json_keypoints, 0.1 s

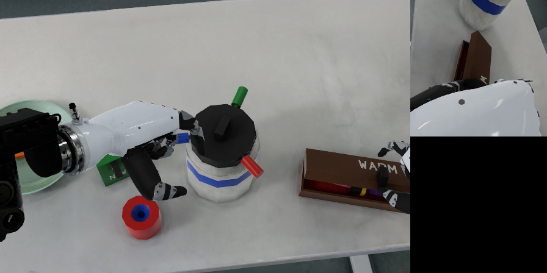R 409 -262 90, 43 62 -66, 88 -11 47, 49, tips -27 110 189, -31 180 207, -38 125 157, -59 130 148, -79 136 140. L 344 61 302, -36 -62 -70, 87 -49 -2, 51, tips 9 107 196, 10 190 202, 23 127 151, 45 133 145, 66 138 140. Camera 82 64 888, 47 -4 -88, -8 -100 0
{"right": {"points": [357.7, -337.1, 168.9, 378.5, -258.5, 74.1, 439.4, -266.1, 106.6], "thumb": [-27.0, 110.2, 188.8], "index": [-30.9, 180.2, 207.1], "middle": [-38.3, 124.9, 157.1], "ring": [-58.6, 130.4, 148.4], "little": [-79.0, 136.5, 140.3]}, "left": {"points": [386.7, 134.9, 386.7, 374.9, 43.9, 301.7, 313.2, 78.2, 302.9], "thumb": [9.3, 106.7, 196.4], "index": [10.0, 189.8, 202.1], "middle": [22.9, 127.1, 150.6], "ring": [44.5, 132.9, 145.4], "little": [65.9, 137.7, 140.3]}}

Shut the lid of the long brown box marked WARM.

{"right": {"points": [351.6, -334.8, 149.4, 364.3, -256.2, 52.0, 431.4, -261.1, 86.0], "thumb": [-26.9, 111.0, 188.4], "index": [-30.9, 180.0, 207.2]}, "left": {"points": [386.7, 135.0, 386.6, 377.4, 42.6, 301.7, 310.9, 79.5, 302.9], "thumb": [9.3, 107.1, 196.4], "index": [10.1, 189.3, 202.2]}}
